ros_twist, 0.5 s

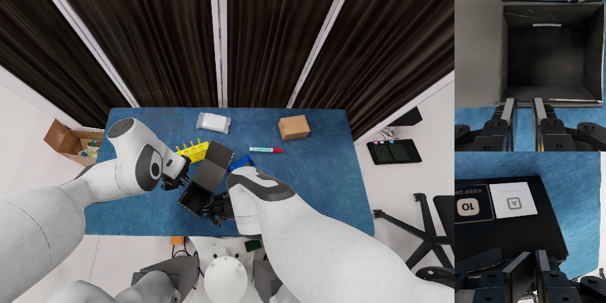R 287 76 98, 1 76 -65, -94 23 26, 7. L 376 167 149, -12 -28 -95, -90 43 -1, 12. Camera 190 2 876, 39 2 -92, 5 -100 0

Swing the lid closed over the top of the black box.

right_twist: {linear: {x: 0.000, y: 0.000, z: 0.000}, angular: {x: 0.00, y: 0.00, z: 0.00}}
right_gripper: {position: 0.007}
left_twist: {linear: {x: 0.116, y: 0.000, z: -0.048}, angular: {x: -0.40, y: 0.20, z: 0.00}}
left_gripper: {position: 0.005}
